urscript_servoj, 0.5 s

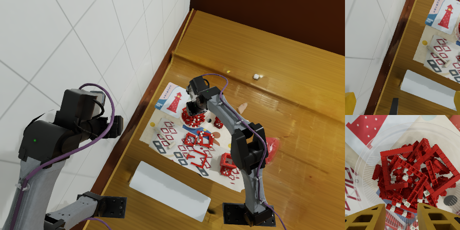R joints 26 137 111 -52 -5 4, 452 -73 110, 15 17 -97, 39 -92 -10, 27. L joints -16 77 99 -84 -7 -15, 269 252 409, 48 -1 -88, 0 -100 1, 93. Camera 75 21 997, 36 1 -93, 5 -100 1
servoj([0.4527, 2.3963, 1.9448, -0.9101, -0.0922, 0.0746]) # right
rq_move(182) # right
servoj([-0.2802, 1.3430, 1.7240, -1.4716, -0.1264, -0.2585]) # left
rq_move(0) # left

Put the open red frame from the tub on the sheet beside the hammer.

servoj([0.4787, 2.5054, 2.1441, -1.0325, -0.1238, -0.0282]) # right
